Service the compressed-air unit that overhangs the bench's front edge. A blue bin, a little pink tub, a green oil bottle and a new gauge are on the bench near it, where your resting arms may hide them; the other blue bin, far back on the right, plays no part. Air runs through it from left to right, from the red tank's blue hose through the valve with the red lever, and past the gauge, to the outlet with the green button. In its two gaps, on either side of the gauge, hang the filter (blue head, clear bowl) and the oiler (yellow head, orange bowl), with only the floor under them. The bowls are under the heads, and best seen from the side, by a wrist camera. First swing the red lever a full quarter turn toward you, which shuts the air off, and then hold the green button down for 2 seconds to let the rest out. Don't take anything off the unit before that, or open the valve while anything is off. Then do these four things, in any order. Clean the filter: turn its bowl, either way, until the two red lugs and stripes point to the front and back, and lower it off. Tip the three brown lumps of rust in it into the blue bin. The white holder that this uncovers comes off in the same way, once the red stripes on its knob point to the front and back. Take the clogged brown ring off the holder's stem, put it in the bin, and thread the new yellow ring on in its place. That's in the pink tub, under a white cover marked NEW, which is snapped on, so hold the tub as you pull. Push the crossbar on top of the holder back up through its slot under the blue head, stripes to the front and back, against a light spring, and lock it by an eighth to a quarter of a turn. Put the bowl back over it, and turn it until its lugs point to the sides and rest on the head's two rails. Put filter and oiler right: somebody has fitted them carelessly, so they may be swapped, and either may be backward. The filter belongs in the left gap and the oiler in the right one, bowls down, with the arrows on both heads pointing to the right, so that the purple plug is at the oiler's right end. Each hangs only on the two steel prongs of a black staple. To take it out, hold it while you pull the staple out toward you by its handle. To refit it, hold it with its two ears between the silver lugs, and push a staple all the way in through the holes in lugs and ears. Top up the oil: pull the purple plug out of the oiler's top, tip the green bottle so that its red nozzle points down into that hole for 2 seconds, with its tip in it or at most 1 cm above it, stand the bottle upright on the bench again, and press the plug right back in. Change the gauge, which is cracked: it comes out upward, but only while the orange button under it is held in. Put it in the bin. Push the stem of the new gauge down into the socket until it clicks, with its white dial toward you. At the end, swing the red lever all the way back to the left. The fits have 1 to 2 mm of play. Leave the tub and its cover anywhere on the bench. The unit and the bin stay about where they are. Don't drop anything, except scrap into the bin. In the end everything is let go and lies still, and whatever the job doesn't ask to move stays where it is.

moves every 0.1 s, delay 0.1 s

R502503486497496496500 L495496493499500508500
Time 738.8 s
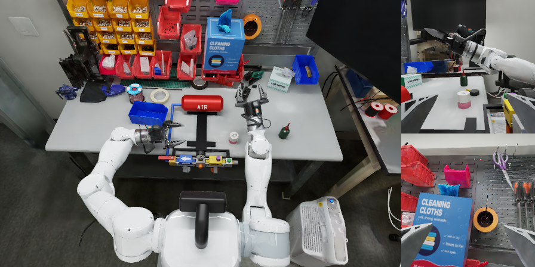C555 R556691454486454588599493512077e561751315 L484731410599490507508507401077e402715331

R504506472493491491500 L490493485498501516500
R509506465492491489500 L485489483500501519460
R508506465493492488500 L485490485500500519460
R505507465492492487460 L487493485500500519460
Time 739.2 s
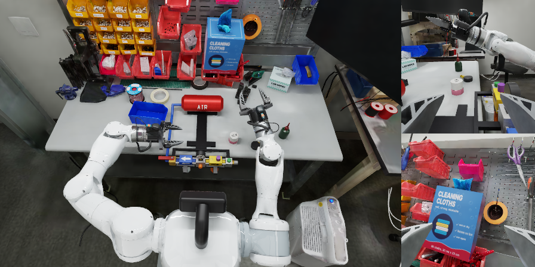C555 R556693444471466589596484525077e570752307 L482729404599511505505505400053e395707326

R506508465491492487460 L488496486500501520460
R506508465492492486460 L490499486499501520470
R506510466492493486460 L491499487500500519488
R506510467491494486468 L490503487500500518500
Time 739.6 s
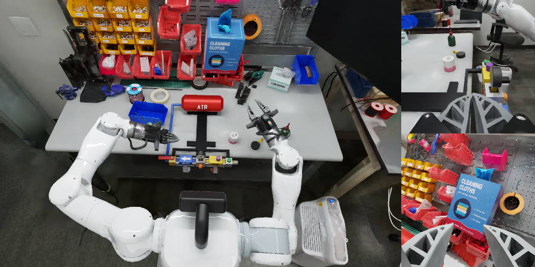C555 R557697430455485588587471540023e584749298 L477729398592540504502504400000e390698321

R505510467490495485486 L489506488500501518500
R505510467490495485500 L489508489500501519500
R505510466491495486500 L488508491500500519500
R506511467490495486500 L487509493500501519500
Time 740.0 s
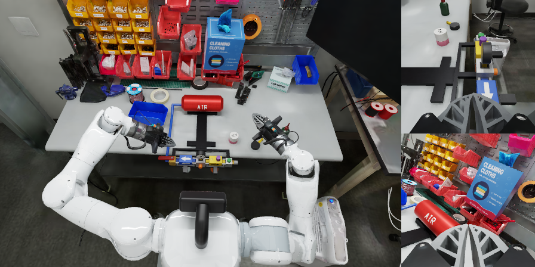C555 R558702416447509584576462552000e597742290 L472733393577563503501504400000e389693319

R505511467489495486500 L486510495500501518500
R505511467489495486500 L486509498499501518500e504485510
R504513468489495487500 L485509499499501519500e506483513
R502514470488494487500 L485504504500502519500
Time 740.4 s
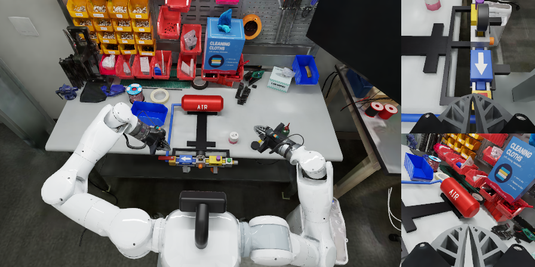C555 R559708402444533576564458565000e607733285 L465739391557582501500502400000e390688322

R500515471488493487500 L486504505500502518500
R497516475488493488500 L486506506499502518500
R495518478487493488500 L486505506498502518500
R491520482486493488500 L494501505499501511500e510476511
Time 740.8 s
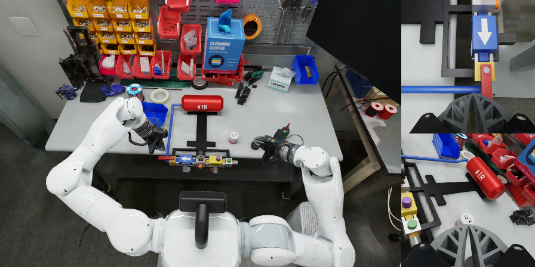C555 R558715390445556562550462578000e616719284 L458743393532595499498500400000e393683328

R489520486486492488500 L500494505502501503500
R486522489486492489500e519428511 L501495504
R485523493486493489500e509448524
R487527497486493487500 Le501488498
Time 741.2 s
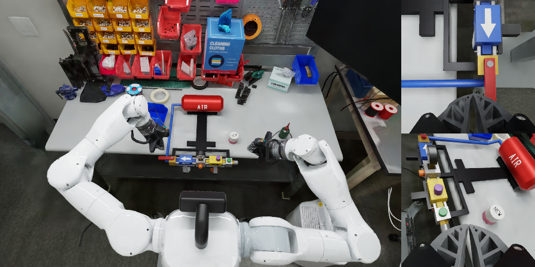C555 R552723385448574543535473589000e623700289 L457743394527596499497500400000e396678331

R476525498485490487500e483513567 Le501485498
R468521501485489487500e479507572 L499495502
R468518503487490488500e479494565
R474513504490492491500e483483548 L500502499
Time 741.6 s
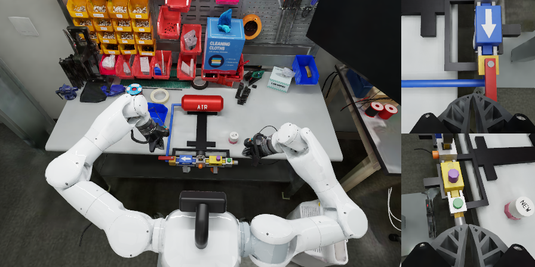C555 R546733384456587524524486596000e620700306 L457742394527596500497501400000e396675330

R489505503495496495500 L500502499e502487499
R495505503497498496500 Le502485498
R493507502496498497500 L499496502
R492507501496498497500
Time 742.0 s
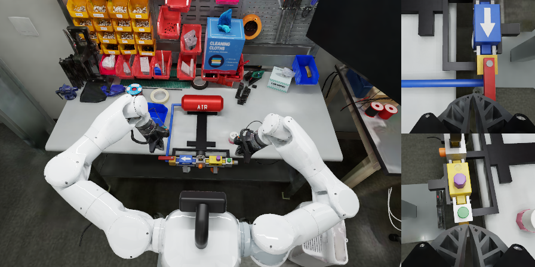C555 R540736385462591513516493598000e615696318 L457743394527596499497500400000e396672330

R495505501497498497500 L499502499
R495505501497498498500 L499502499
R495505501497498498500 Le503487499
R495505501497498498500e495487509 Le504485499
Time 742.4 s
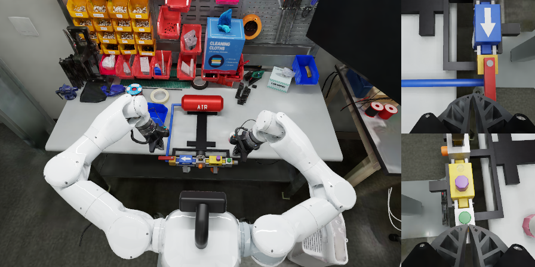C555 R538738386464593508514497599000e613693323 L457743394527596499497500400000e396672329

R495505501497498497500e495486509 L499497502
R499503502
hold
hold
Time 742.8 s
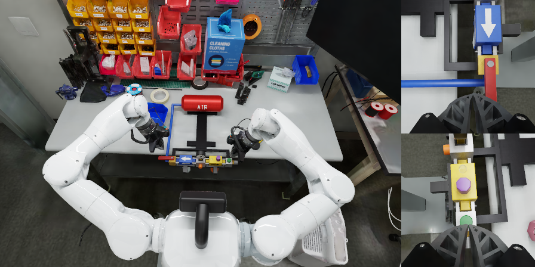C555 R536740386467594504511500599000e611689326 L457743394527596500497501400000e397669329

hold
hold
hold
hold
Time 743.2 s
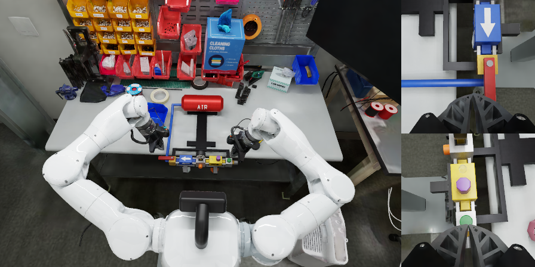C555 R536740386467594504511500599000e611689326 L457743394527596499497500400000e397668329

hold
L500514497
L499529494500499501500
L496529485
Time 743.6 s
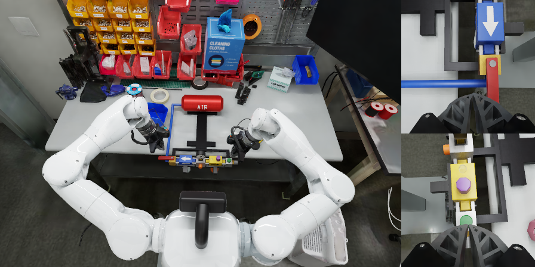C555 R536740386467594504511500599000e611689326 L457746394527596501497501400000e396669328

L494520482
L497509478
L500504472
L507501471
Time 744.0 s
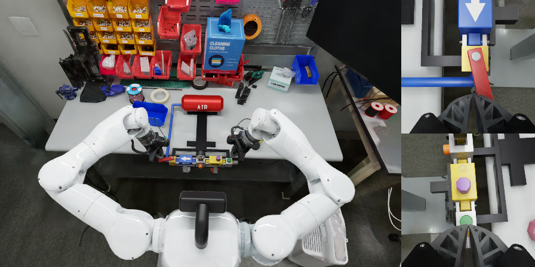C555 R536740386467594504511500599000e611689326 L456753386526597500498501400000e393672324

L511500473
L516500477e497496492
L520500482e500494498
L517498489
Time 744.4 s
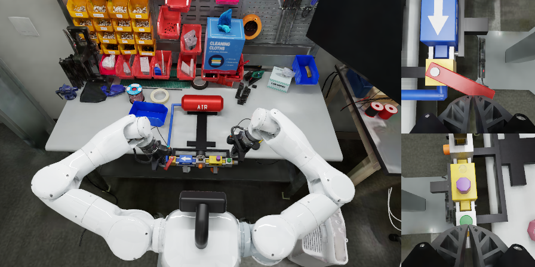C555 R536740386467594504511500599000e611689326 L461753376526597500498500400000e390673320

L515498493
L508499497
L503500498
L496482501
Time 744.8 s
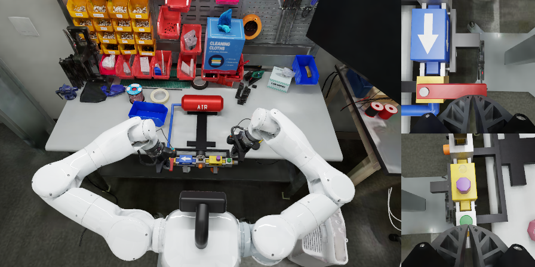C555 R536740386467594504511500599000e611689326 L465753374526597500498500400000e391671320

L491462502
L493470507
L497489505
hold
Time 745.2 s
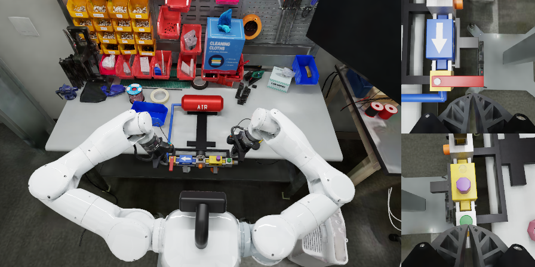C555 R536740386467594504511500599000e611689326 L463743375526597500498500400000e391669319

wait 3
R500509500 L513495504500500496540
R500518499500500501500 L526490509500500492540
R499523497 L531489512500500491539
R498523496499498501500e503499497 L531490511499500491519
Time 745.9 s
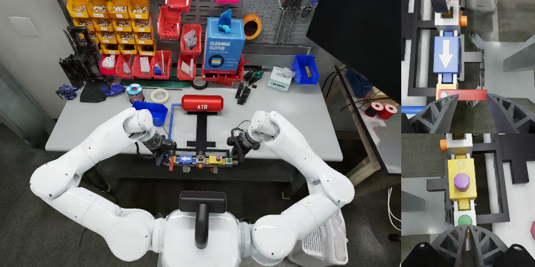C555 R536744386466594504512500599000e612690325 L469740377533594500498500400037e392669321

R498520497e502495498 L531490512499500490506
R502519499 L530490513500500490500
R501510499 L530490512500500491500
R500505498 L531489512500500491500
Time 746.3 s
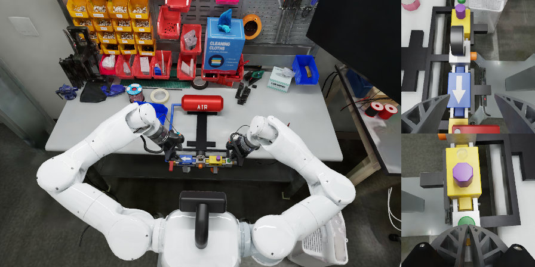C555 R536751386465594504511500599000e613690324 L482735382547589499498500400049e394669326

R500503498 L532490511500500491500
R500503498e501490500 L532491510500500491500
R500503498e501490500 L519496505499501495500
R502503499 L506500501
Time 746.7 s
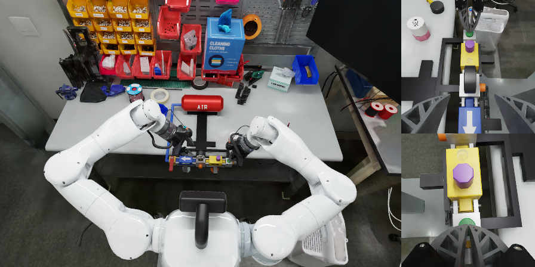C555 R535752386465593504511500599000e613689324 L494731386557582499498500400049e397670330

R501503499
R500502499
R500502499
R500503499
R500503499
R500502499
R500502499
R500503499
R500503499
R500502499
R500502499
R500503499
R500503499
R500502499
R500502499
R500503499
R499488498502499501500
R497473496505497502500
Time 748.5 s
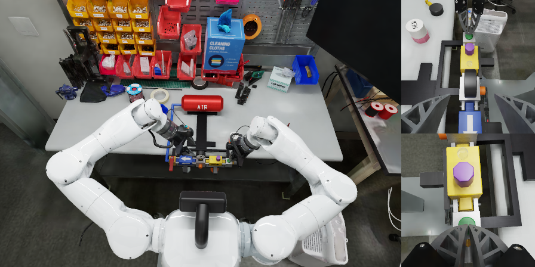C555 R536751385465594504510500599000e613688323 L495731386557582498498500400049e398670331

R496472497505497502500
R492482496508494505500
R489489493513491508500
R489492491515491508500
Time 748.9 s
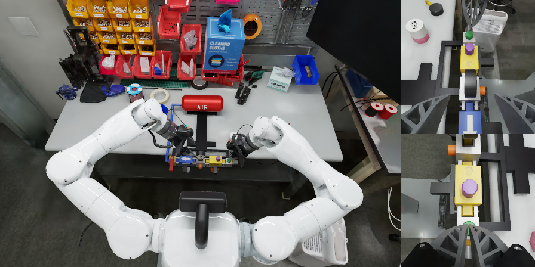C555 R534743384460591511504490599000e616687318 L495731386557582498498500400049e398670331

R488493490514491508500e514500470
R488494491514491509500
R490496492515492508500
R490499491515493508500
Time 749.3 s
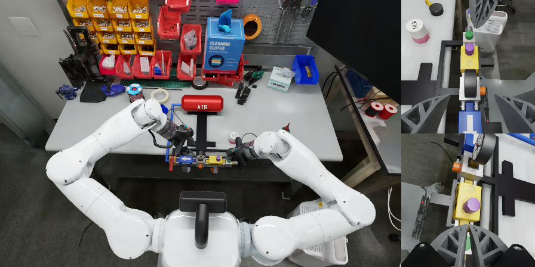C555 R530740382449582525494467594000e621688306 L495731386557582498498500400049e398670331

R489499491515493509500
R489502491514494509500
R489503491514495508500
R487504491514495508500
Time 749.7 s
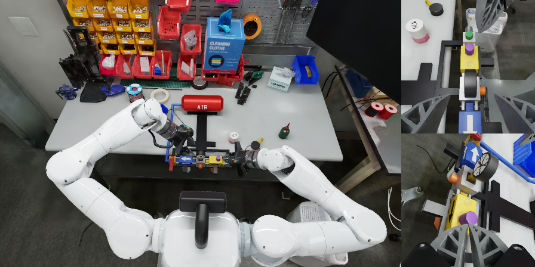C555 R526740380438568538490444582000e624688293 L495731386557582498498500400049e398670331

R486505491515495509500
R486507489515496509500
R486508488514497508500
R483508487514497508500
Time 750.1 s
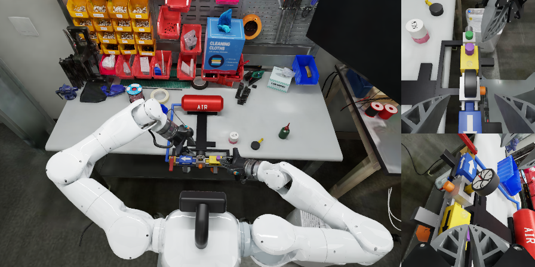C555 R522741379430551550490424564000e624688285 L495731386557582498498500400049e398670331

R482509487515498508500
R481511486514499508500
R480512485514499507500
R479513486515500506500
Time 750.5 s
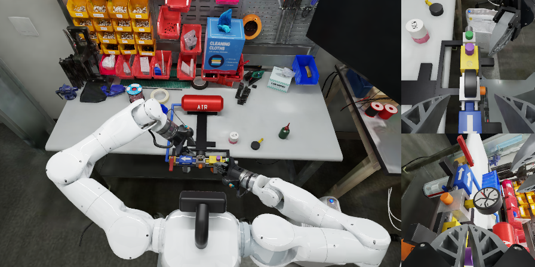C555 R515744376425531558495409541000e624690286 L495731386557582498498500400049e398670331

R480515487515501506500
R481517487513502504500
R484518490510503503500
R486514492508502503500
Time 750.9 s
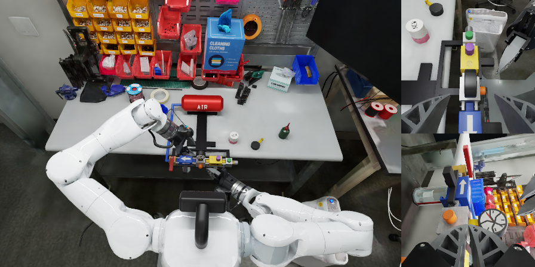C555 R507749372425512565499402517000e623698294 L495731386557582498498500400049e398670331

R490513495506502501500
R494512498504503500500
R495509500503503501500
R496508500503502501500e494515504
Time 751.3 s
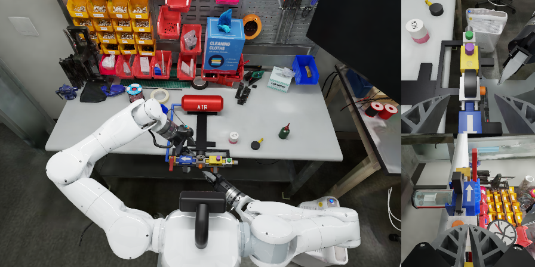C555 R503753371427505569500400507000e620706300 L495731386557582498498500400049e398670331

R496507499503502501500e495514502
R497506501503503501500
R496506500503502501500
R497505500
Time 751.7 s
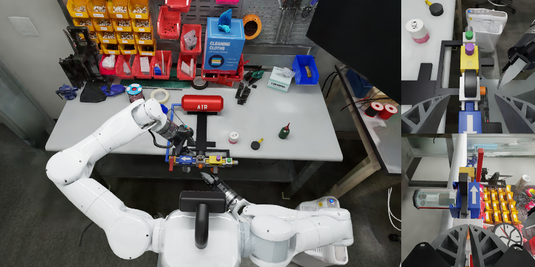C555 R501756371430501571500400502000e618711302 L495731386557582498498500400049e398670331

R499503500
hold
hold
hold
R500499505 L508511500
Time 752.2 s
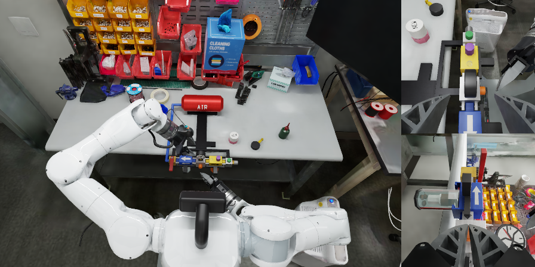C555 R501757371430500572500400501000e617713303 L495731386557582498498500400049e398670332

R500500509 L514520500
R500499508 L512519497
R500499508 L510516497
R500499507 L509514499
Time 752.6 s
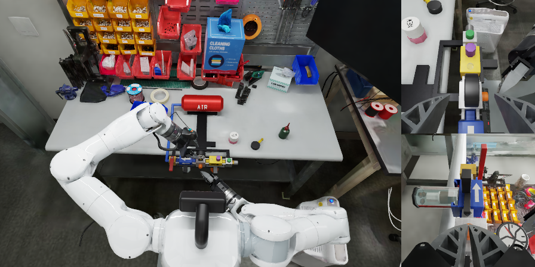C555 R501757373430500571501400501000e617713303 L499737386558582499498500400049e400671334

R500499507 L508513498
R500499506501499500500 L507511499
R499499505 L506510499
R500499504 L504508499
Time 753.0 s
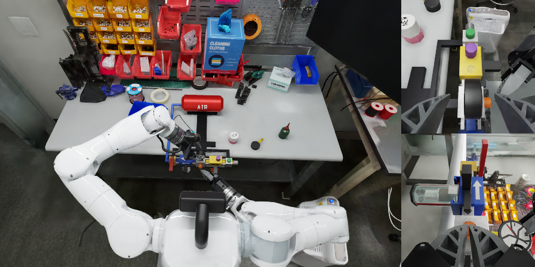C555 R501757375430500571500400501000e616713304 L502741386558582499498500400049e401673336

R499498505 L502505499500500500460
R500499507 L501503499500500500460
R500499508 L500501499500500500465
R500499507 L500501500500500500483
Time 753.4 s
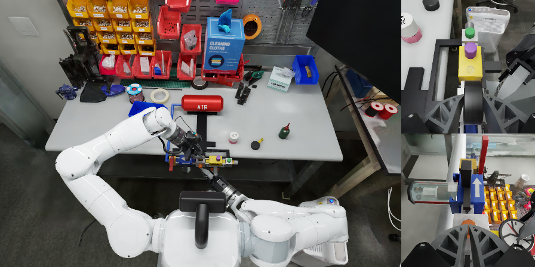C555 R501757377429500571500400500000e616713305 L503742386558582499498500400018e401673336

R500499506 L500501499500500500483
R500499503 L500501500500500500483
R501499502
R501499502
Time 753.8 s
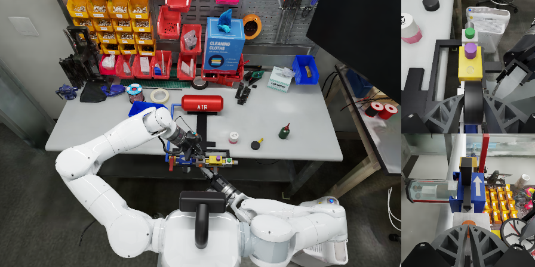C555 R501757378429500571501400500000e616713305 L503742386558582499498500400018e401673336

R501499502
R501499502
R501499502
R501499502
R501499502
R501499502
R501499502
R501499502
R501500502
R501499502 L500489499
R501499502 L500477499
R501499502 L498468502501499500490
R501499502 L497466504501498499490
R501499502 L488475515502494498490
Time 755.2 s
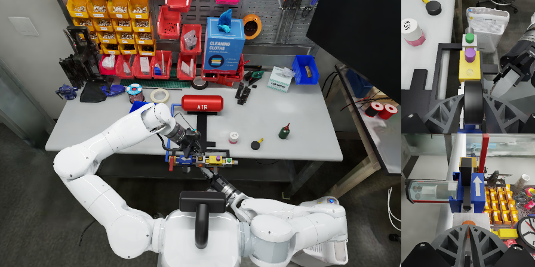C555 R501757378429500570501400500000e616713305 L502735386557582499499499400018e401671335

R501499502 L478483525502490497490
R501499490 L473489527502488497490
R502499478 L473490527502488498490
R500501481 L473490526502489498490
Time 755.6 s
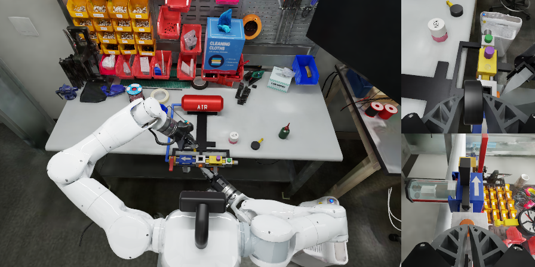C555 R501756376430499571500400499000e616713305 L494730394559581507512500401018e398671332

R499502490 L473490526502489498490
R499500496 L472492526502489498490
R499500497 L472492526502489497490
R499501497 L472492526501489497490
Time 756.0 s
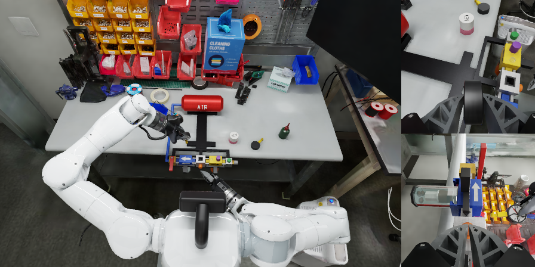C555 R501756373430500571500400500000e617713303 L483728405558579518527502404018e395672328

R499501497 L472493525501489498490
R499500498 L472493525502489498490
L472493525502490498490
L472493525501489498490
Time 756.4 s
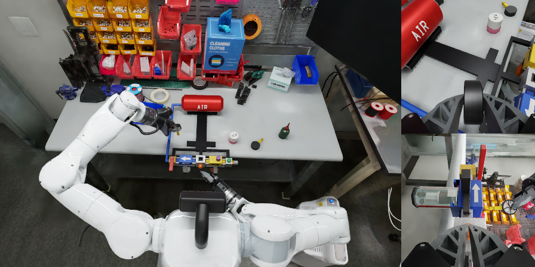C555 R501757373430500571500400500000e617713303 L472727415557577527541502409018e394673326

L473493525501489498490
L473493525502490498490
L472493525502490498490
L473493525502489497490
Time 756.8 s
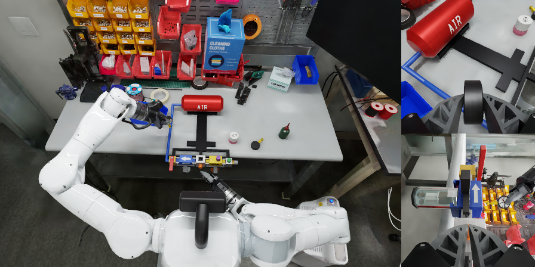C555 R501757373429500571500400500000e617713303 L461726425554576536554502416018e393674326

L473493525502489497490
L473494525501490498490
L473493525502490498490
L475493525502490498490
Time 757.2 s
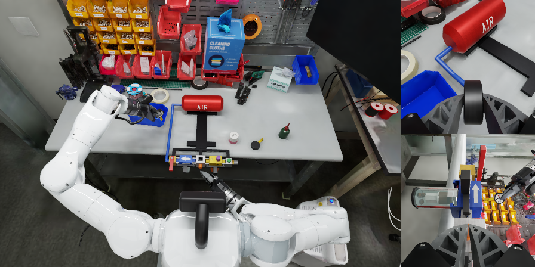C555 R501757373429500571500400500000e617713303 L450725436549574545566502425018e394674327

L475494525502490498490
L475495526502489498490
L476496525501490498490e506495508
L475497525501490498490e508495510
